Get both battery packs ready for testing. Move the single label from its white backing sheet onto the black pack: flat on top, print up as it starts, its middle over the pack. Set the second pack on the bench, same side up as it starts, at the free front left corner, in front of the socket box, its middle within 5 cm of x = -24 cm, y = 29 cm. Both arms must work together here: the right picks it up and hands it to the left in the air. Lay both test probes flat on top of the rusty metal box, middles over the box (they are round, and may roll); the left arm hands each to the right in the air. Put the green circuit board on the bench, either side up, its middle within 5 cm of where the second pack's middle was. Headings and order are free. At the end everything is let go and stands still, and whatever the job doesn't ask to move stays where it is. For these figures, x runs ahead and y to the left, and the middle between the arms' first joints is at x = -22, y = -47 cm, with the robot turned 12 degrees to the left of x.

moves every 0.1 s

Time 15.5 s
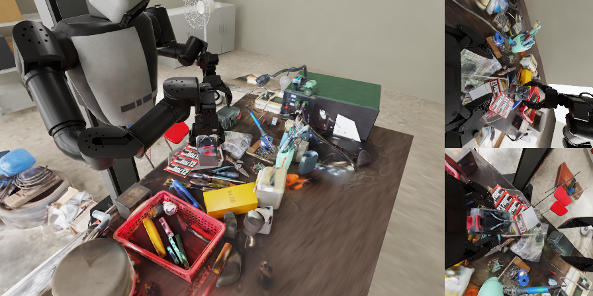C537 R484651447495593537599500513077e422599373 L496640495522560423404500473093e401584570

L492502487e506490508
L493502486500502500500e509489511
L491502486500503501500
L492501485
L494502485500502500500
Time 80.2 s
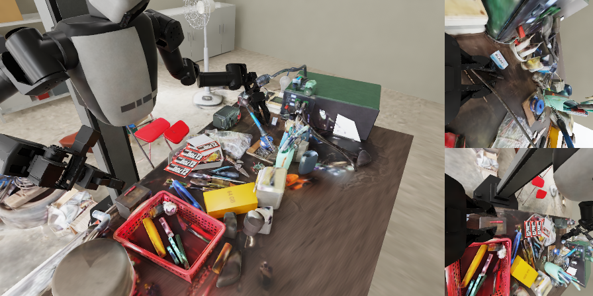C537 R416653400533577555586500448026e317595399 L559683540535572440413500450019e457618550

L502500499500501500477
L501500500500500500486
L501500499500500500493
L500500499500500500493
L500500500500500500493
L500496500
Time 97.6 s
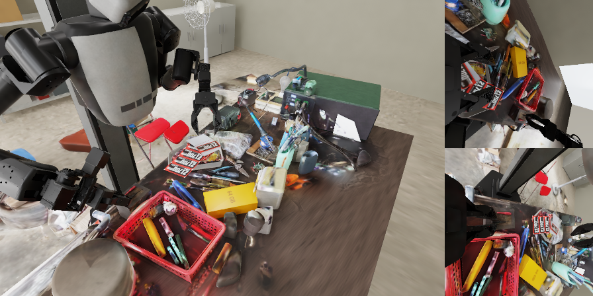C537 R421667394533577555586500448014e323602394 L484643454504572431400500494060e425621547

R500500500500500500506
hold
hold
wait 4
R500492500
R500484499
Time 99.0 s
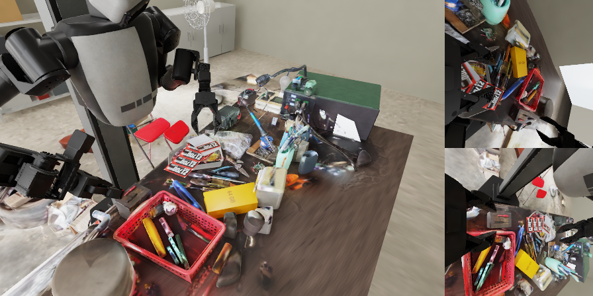C537 R418648388533577555586500449062e320595391 L484643454504572431400500494060e425621547

R498493495499500500537
R499500501500500500525
R500500501500500500514
R500500500500500500505
hold
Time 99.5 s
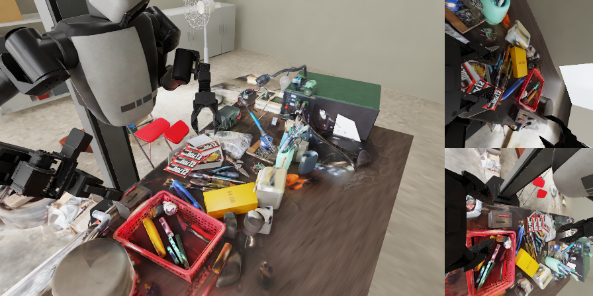C537 R417648387533577555586500449093e319595390 L484643454504572431400500494060e425621547

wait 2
Le499500500
L500499498499501499500e501500501
L500499494e503500502
L501499492499502498500e507500502
L500498487498504497500e509500503
L500498485497505497500e511500504
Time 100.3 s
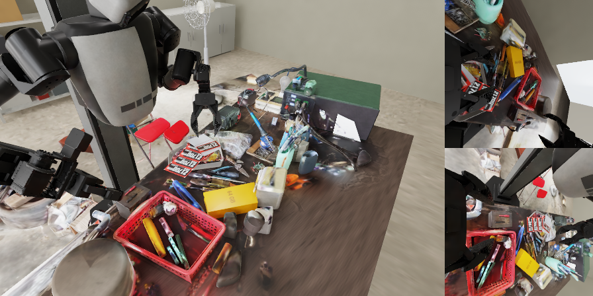C537 R417648387533577555586500449093e319595390 L484642449503569428400503498060e428621548

L500497483496505497500e513500504
L501496481496505496500e515500504
L500495480496505496500e518500504
L497494477495506496500e520499505
L496493476495506496500e521498505
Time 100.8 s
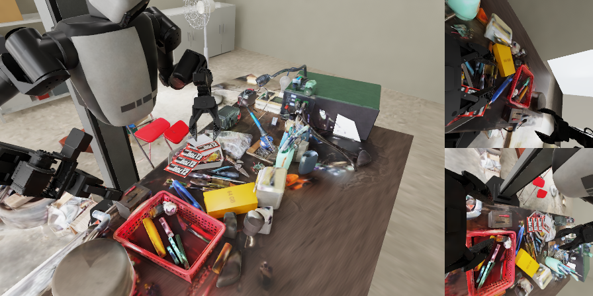C537 R417648387533577555586500449093e319595390 L483639438501563422401510507060e437620550

L494493477494506497500e522497505
L493492476494505497500e522496506
L494493478494504498500e524495506
L491491478494505499500e526494506
L492492480494503499500e526493506
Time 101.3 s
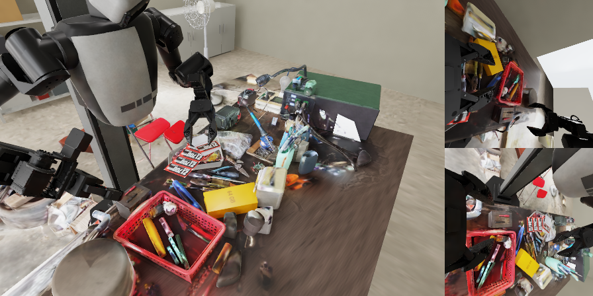C537 R417648387533577555586500449093e319595390 L479634426496553415402514513060e449618553

L492491481494502500500e526491506
L492492484495502502500e526490506
L495492487495500502500e527489506
L497494489496499503500e526487506
L498496492498498504500e526486506
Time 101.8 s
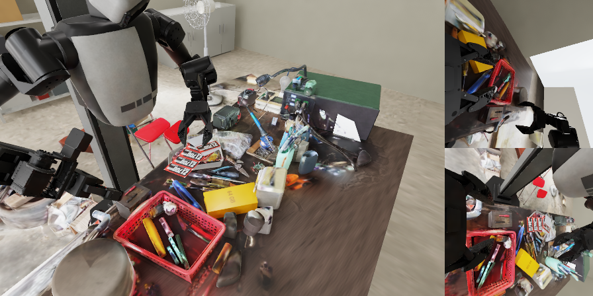C537 R417648387533577555586500449093e319595390 L475630418493544410401510512060e462612556

L502496495498496504500e525485505
L504498498499494505500e524483507
L508502501501493506500e524482506
L511503503502492506500e523481505
L515505506503490507500e521481505
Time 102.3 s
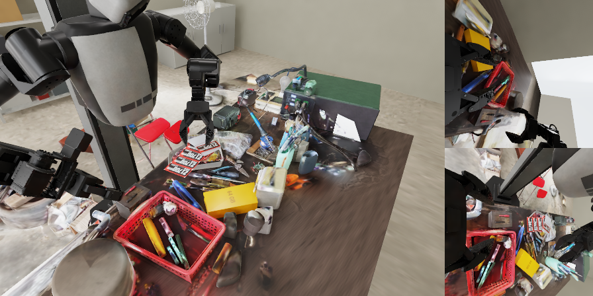C537 R417648387533577555586500449093e319595390 L477629417499543410400500501060e473604559

L518507510505489507500e520480505
L522509513507488506500e519479505
L524510515507487506500e517479505
L525512518508486506500e515479505
L526514522509486505500e513478505
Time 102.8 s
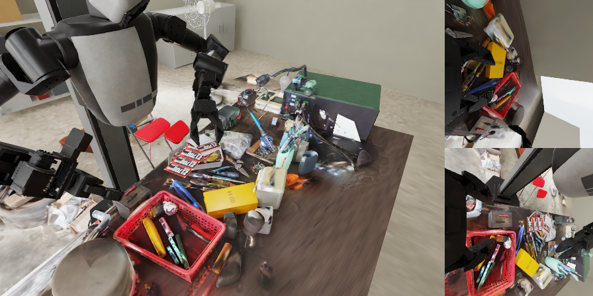C537 R417648387533577555586500449093e319595390 L489634425515556418404487474060e482593561

L527513525510486505500e512478505
L527514528511485505500e510479505
L527512529511486504500e509480505
L524512531511486504500e507480505
L524511531510486503500e506481505
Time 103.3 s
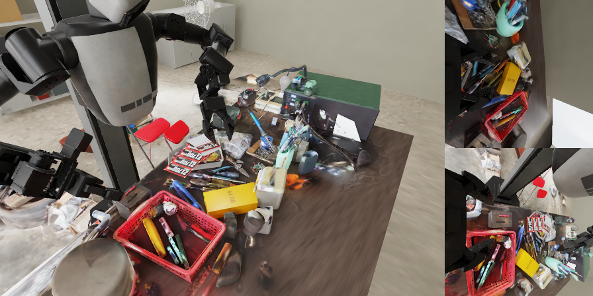C537 R417648387533577555586500449093e319595390 L501641441528572437416487447060e487583564

L521510531510487503500e505483504
L519509532510488503500e504484504
L517506530510489502500e503485503
L515505528509490502500e503487502
L512504524507492502500e502489502
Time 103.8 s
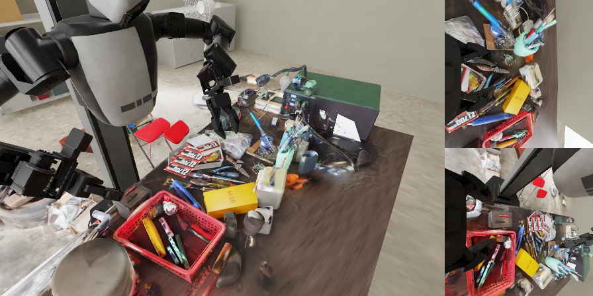C537 R417648387533577555586500449093e319595390 L509645456535583457429493430060e489575565

L510503521506493502500e501491502
L508502517505494501500e502493501
L506501512504495500500e502495500
L504501507502497500500e501497500
L502500502e500499500
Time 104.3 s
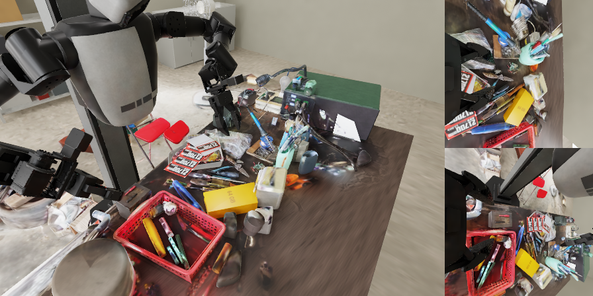C537 R417648387533577555586500449093e319595390 L512646462537586466434498425060e489572566

hold
hold
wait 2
L501501499500499501500e500503499
L504503495498495503500e501507497
L508506490496490504500e502512494
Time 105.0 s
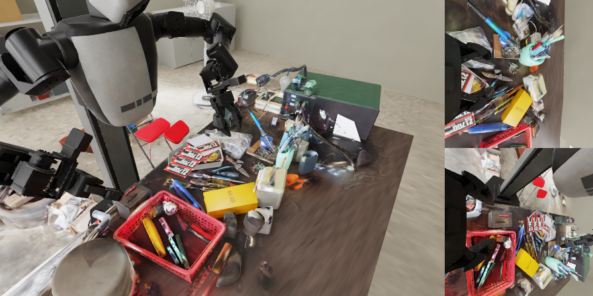C537 R417648387533577555586500449093e319595390 L513646462536587466437496423060e489573566

L511511487495486506500e503516490
L512516484494483509500e505520486
L515520482494480510500e507523482
L515525480495479511500e509525477
L512530479497478512500e511525471
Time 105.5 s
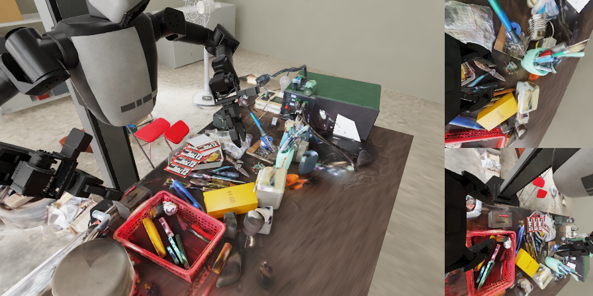C537 R417648387533577555586500449093e319595390 L521656453533589470472479406060e493584557

L510534481499477512500e513522467
L508536482501478510500e515519463
L507537485504479509500e516515459
L506535489507480507500e517511456
L508531494509481504500e517506455
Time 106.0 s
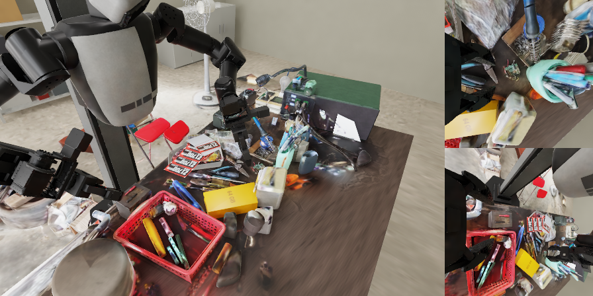C537 R417648387533577555586500449093e319595390 L526673447528595488516483403060e500592538

L509526498510483502500e516501456
L513520502511484499500e514497457
L517513505510485496500e513494460
L518507507509487495500e511491464
L519502509509489494500e509490469
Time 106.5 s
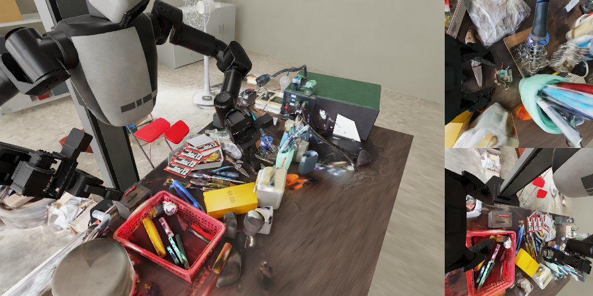C537 R417648387533577555586500449093e319595390 L534681450532594512543497410060e506590519

L518498508507491493500e507491474
L514496506505493495500e504493481
L508497504504496497500e502495488
L504498500e501498494
hold
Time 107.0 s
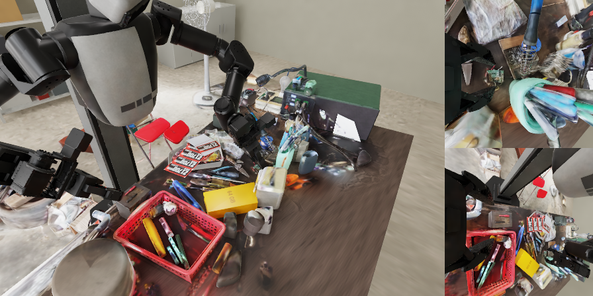C537 R417648387533577555586500449093e319595390 L539680452536591522551500414060e508588512

hold
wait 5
L501502501500501500494
L501504501500501500494
L501505502500501500495
L501506503e503493499
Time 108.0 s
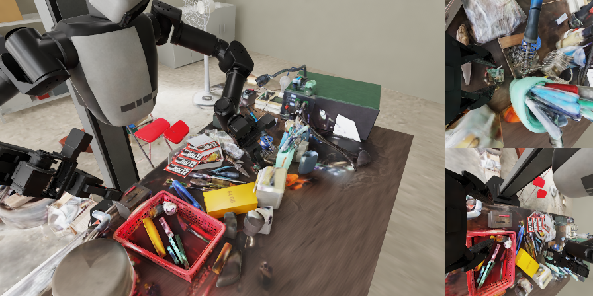C537 R417648387533577555586500449093e319595390 L539681452536591521550500413055e508588511

L501504503500501501500e504490497
L502501501
L501502499
L500505501
L499506501
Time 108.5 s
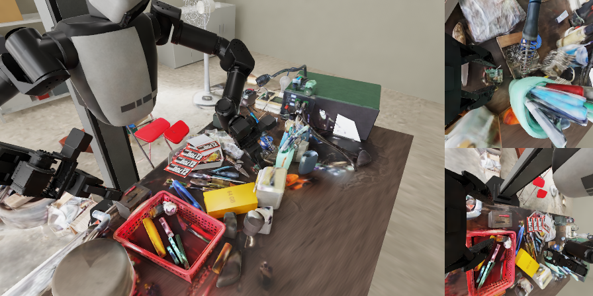C537 R417648387533577555586500449093e319595390 L540683452537591521549500413054e509586511

L499505501e502495496
L499504500e503493495
L500500500
L500500500
hold
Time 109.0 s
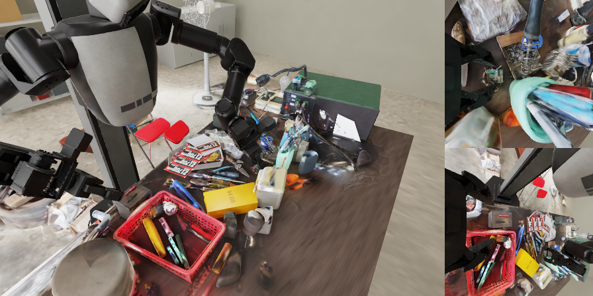C537 R417648387533577555586500449093e319595390 L540684452536591521549500413054e509584509

hold
L500499500500500500493
L500498500500500500493
L500498500500500500476
L500499500500500500479
L500500501500500500485
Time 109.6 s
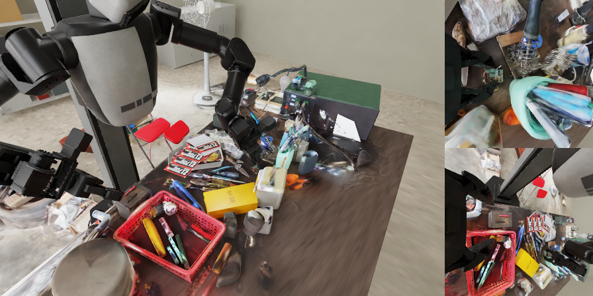C537 R417648387533577555586500449093e319595390 L540683452537591520549500413038e509584509

L499501501500500500491
L500500501500500500491
L500500501500500500491
L500495501
L500490500
L497486507500503500490
L494484516500507500490e507480521
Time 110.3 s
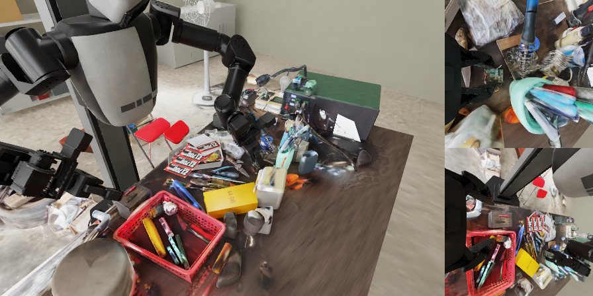C537 R417648387533577555586500449093e319595390 L539680454537591519546500411038e510581513

L488481528500512500490e507473535
L486476533500515500490
L485478533500513500490
L486479530500512500490
L491488517500507500490
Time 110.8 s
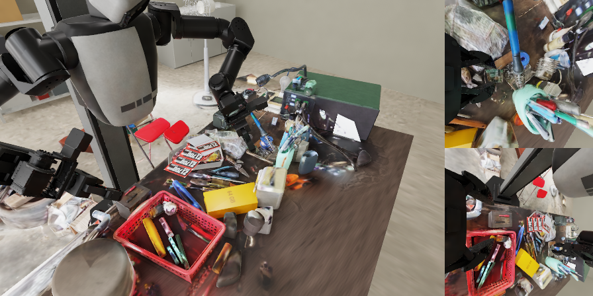C537 R417648387533577555586500449093e319595390 L532670468540591511525500403038e511570532

L498496506
hold
L501498499
L501499499
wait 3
L500500498e500500500
L497500492499503500490e500501498
L492502483499508501490e500503497
L486503475498513501490e500505495
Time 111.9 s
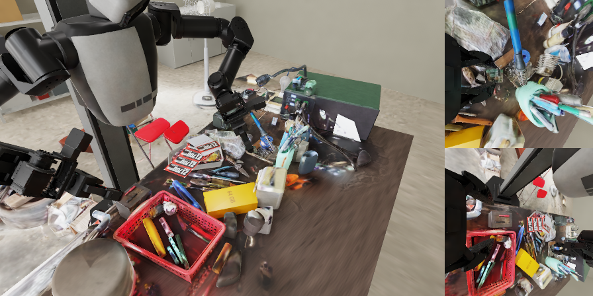C537 R417648387533577555586500449093e319595390 L530669465541591506517499401038e511570533

L482504468497516501490e501507493
L475505463496518502490e500509491
L469505457496521502490e500511489
L462505455496524502490e500513488
L456504453495527502490e499515488
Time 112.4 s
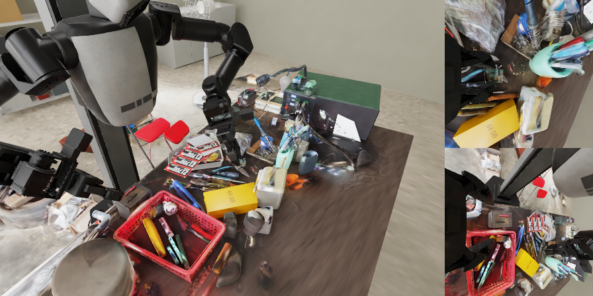C537 R417648387533577555586500449093e319595390 L515672444537592485479492403038e511575528

L450504454495528502490e498516488
L444503455495529502490e497518486
L439502458495530502490e496519486
L436500463494530502490e495520486
L433500468494531502490e493521487
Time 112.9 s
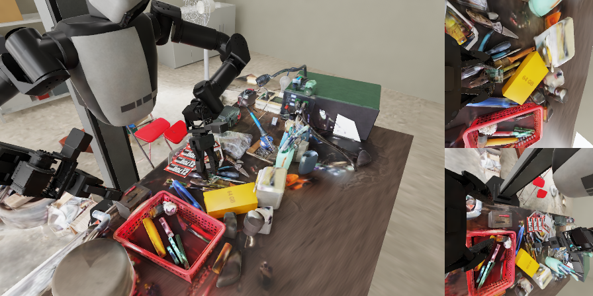C537 R417648387533577555586500449093e319595390 L485673424519590460431483429038e509584522

L432500475495531501490e492522486
L433499480496530500490e490523486
L436499485496529499490e489524486
L441499490496528499490e488523487
L446501495497527499490e487523489
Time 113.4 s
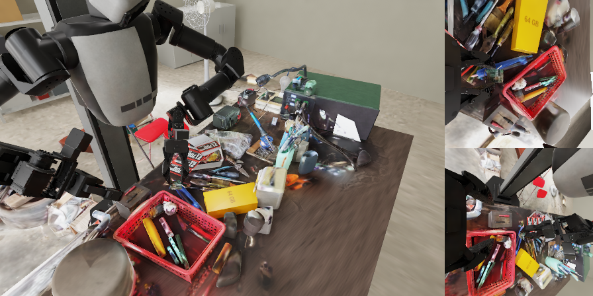C537 R417648387533577555586500449093e319595390 L453673416495586450404482477038e503595515

L452501498497525498490e485523489
L458502501498522497490e484522489
L464504503499521496490e484521490
L470504504499519496490e483520491
L477505505500516496490e484518492
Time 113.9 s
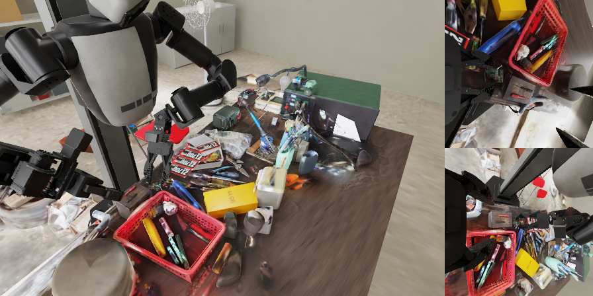C537 R417648387533577555586500449093e319595390 L435675419483586452402489516038e496606511

L482506506501515495490e484517493
L486506506501513495490e484516493
L490506506501510496490e485514495
L493505506502508496490e486512496
L496504505502507496490e487511496
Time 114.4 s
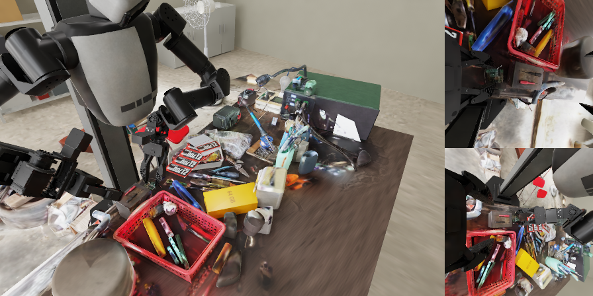C537 R417648387533577555586500449093e319595390 L431679423482589459407498536038e489612508

L498504503501506497490e489509497
L499504504501504498490e491507499
L499502503501503498490e493505498
L498500501e496503498
Le498502498
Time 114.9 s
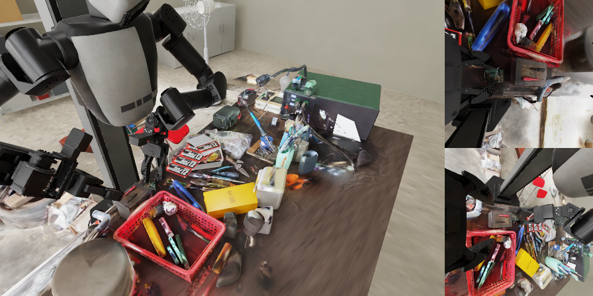C537 R417648387533577555586500449093e319595390 L431681424483591461409500541038e485615507

hold
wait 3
L500502500
L500504500
L499505501e510491496
L501505502e513489495
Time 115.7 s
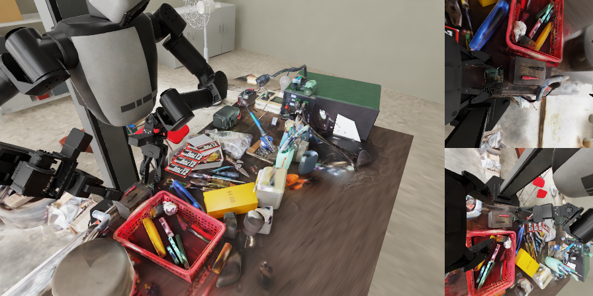C537 R417648387533577555586500449093e319595390 L430681423482590461409500541038e487614507

L504507502
L502507502
L501506502
L501505501e507494496
L501505501e508493495
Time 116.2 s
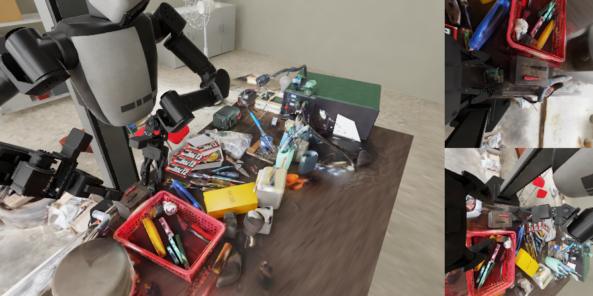C537 R417648387533577555586500449093e319595390 L430684424482590461409500542038e489612506

L503506502
L502507502
L502506501
L502506501
L502506501
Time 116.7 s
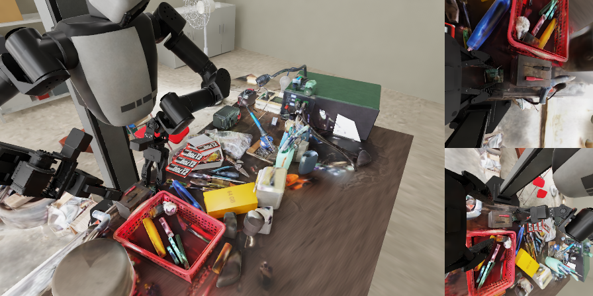C537 R417648387533577555586500449093e319595390 L430686423482590461409500542038e490611505

L501506502
L501507503
L500500500500500500490
L500500500
hold
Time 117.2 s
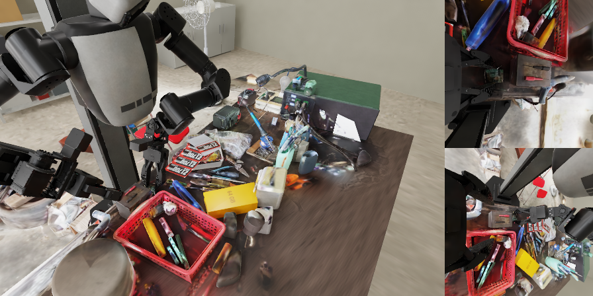C537 R417648387533577555586500449093e319595390 L430686423482590460409501542038e490611505

hold
hold
hold
L501500500500500500515
L501500500500500500515
L500500500500500500512
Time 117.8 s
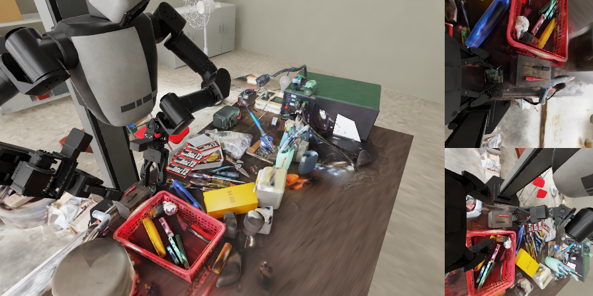C537 R417648387533577555586500449093e319595390 L430686423482590460409501542047e490611505

L500500501500500500505
hold
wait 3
L500491500
L500482500
L503469502499500500505
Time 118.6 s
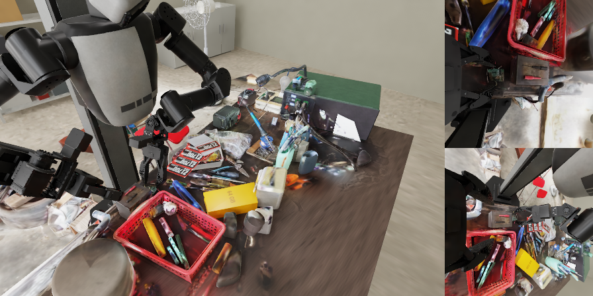C537 R417648387533577555586500449093e319595390 L430682425482590461409500542052e491610505

L505461506499500500505
L508457507499500500510e516483498
L508457507499500499507e521478496
L508475503499500498505
L503493500
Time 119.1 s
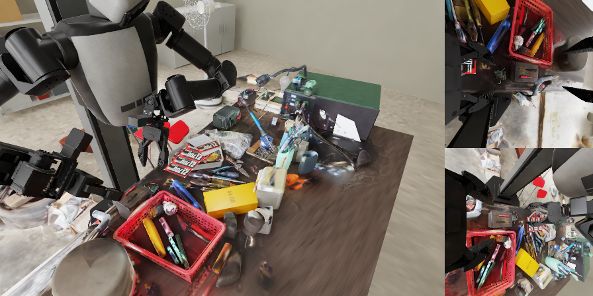C537 R417648387533577555586500449093e319595390 L432665428482590461409501542062e497604504

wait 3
L501500500e501499501
L503502502500503499500e505494501
L506505506500507497500e511487500
L511507510500509495500e516479499
L516508515501512494500e519473500
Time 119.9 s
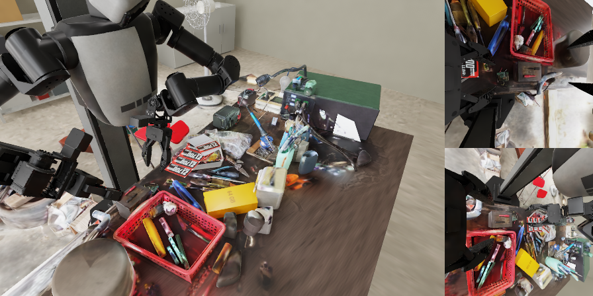C537 R417648387533577555586500449093e319595390 L435667430482591462414504551062e501598504

L522509519502514492500e520468500
L528510523503514491500e521463501
L532510528505515491500e520459503
L537509533507515491500e519457505
L541506536508514491500e516455507
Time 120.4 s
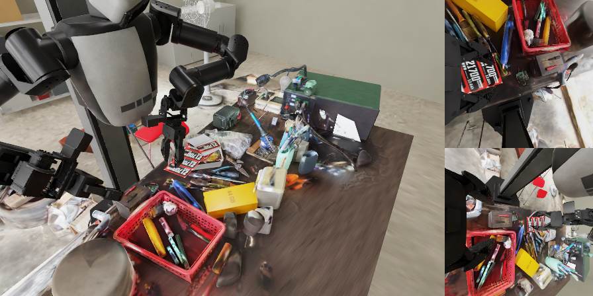C537 R417648387533577555586500449093e319595390 L450672443487596474432510572062e511579505

L544502538509512491500e513455510
L544499539510511492500e510457511
L542496538511510493500e507459512
L539493537510507493500e504463512
L533492533509505494500e502469512
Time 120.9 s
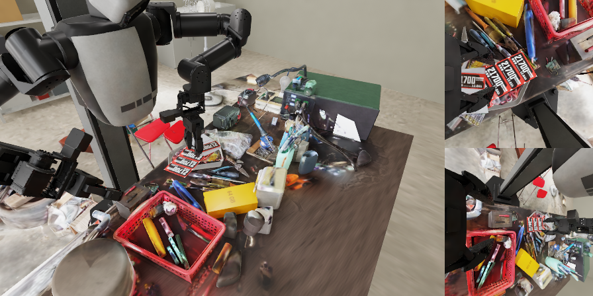C537 R417648387533577555586500449093e319595390 L470670462496600493446504584062e515559511

L526492529508504496500e501475510
L519493521506503497500e500481508
L512495513503502498500e500489505
L505498505e500496502
L501500502
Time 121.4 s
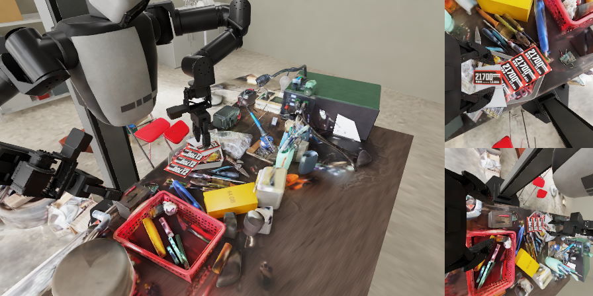C537 R417648387533577555586500449093e319595390 L478668469500600499450500586062e515552514

hold
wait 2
L501501502
L502501503
L503501504
L503501503
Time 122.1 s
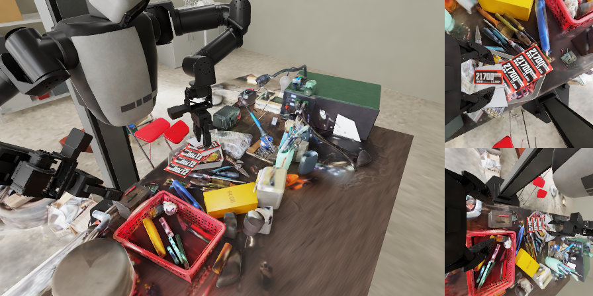C537 R417648387533577555586500449093e319595390 L478668470500600499450500587062e515551515

L503502503
L503502503
L504501504501500499500
L505501503
L504502503
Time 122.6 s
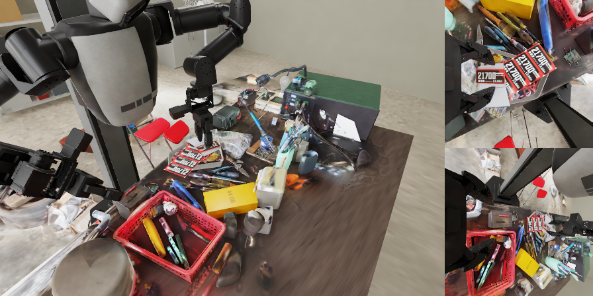C537 R417648387533577555586500449093e319595390 L480669471500600500450500587062e515550516

L504502503
L504502504
L505502503e499493501
L504502503500501500500e499493500
L505501503
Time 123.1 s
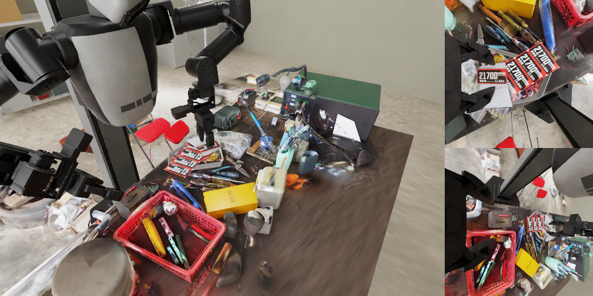C537 R417648387533577555586500449093e319595390 L481670472500600500451500587062e515548517

L504501504
L504502504
L503503503
L502504502
L502505501
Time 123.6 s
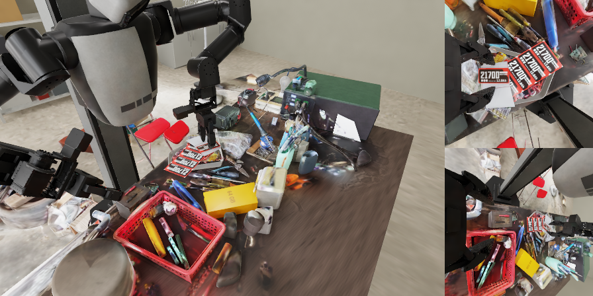C537 R417648387533577555586500449093e319595390 L483671474500600500451500587062e515548518

L501505501
L500505501
L500505500
L500505500
L500505500
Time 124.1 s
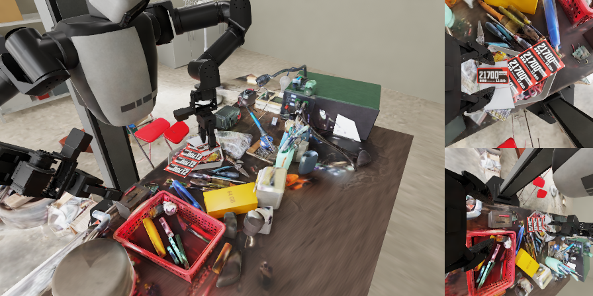C537 R417648387533577555586500449093e319595390 L483673474500600500451500587062e515549518

L500505500
L500500500
L500500500
L500500500
hold
L500499500500500500493
L500499500500500500493
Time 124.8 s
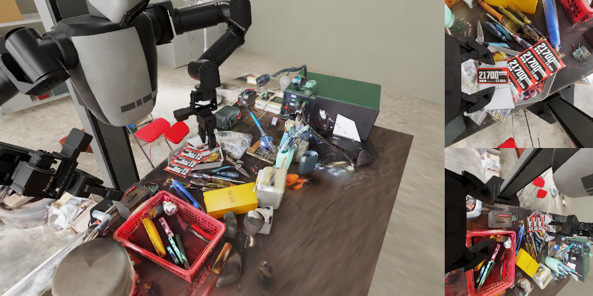C537 R417648387533577555586500449093e319595390 L483673474500600500451500587061e515549517

L500499500500500500481
L501500500500500500484
L501500499500500500488
L501501499499500499494
hold
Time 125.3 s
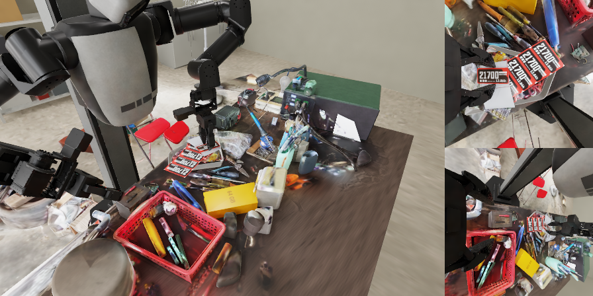C537 R417648387533577555586500449093e319595390 L483672474500600500452500587047e515548518

hold
hold
L502491502500500500506
L503481505
L505470512
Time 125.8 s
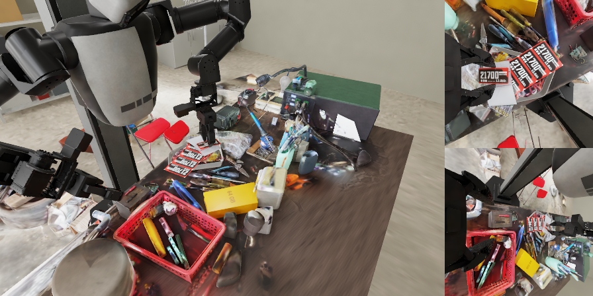C537 R417648387533577555586500449093e319595390 L484667476500600500452500588047e514545521

L507463519
L506476513
L504492504
hold
hold
